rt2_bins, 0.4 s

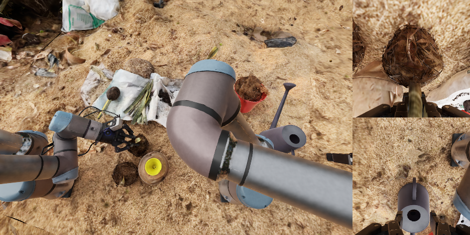R 110 -674 320, 22 -1 -98, 3 100 0, 46. L 187 39 124, -8 -74 -67, 99 -14 3, 19. Camera 46 -163 788, 38 2 -93, 2 -100 -1

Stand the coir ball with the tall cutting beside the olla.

0 128 128 128 128 128 128 123 128 128 128 128 128 128 87
